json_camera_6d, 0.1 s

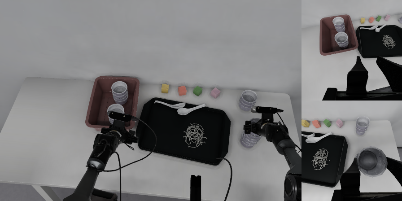R 449 111 1252, 5 0 100, 100 6 -5, 77. L -101 123 1180, 21 -7 98, 95 25 -18, 50. Camera 1237, 0 -58 -81
{"right": {"position": [0.449, 0.111, 1.252], "rotation": [0.059, -0.998, -0.004, 0.997, 0.060, -0.047], "gripper": 0.077}, "left": {"position": [-0.101, 0.123, 1.180], "rotation": [0.230, -0.966, -0.120, 0.951, 0.249, -0.183], "gripper": 0.050}}

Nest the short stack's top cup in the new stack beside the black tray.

{"right": {"position": [0.450, 0.117, 1.261], "rotation": [0.071, -0.994, 0.083, 0.997, 0.067, -0.050], "gripper": 0.066}, "left": {"position": [-0.101, 0.123, 1.180], "rotation": [0.230, -0.966, -0.120, 0.951, 0.249, -0.183], "gripper": 0.050}}
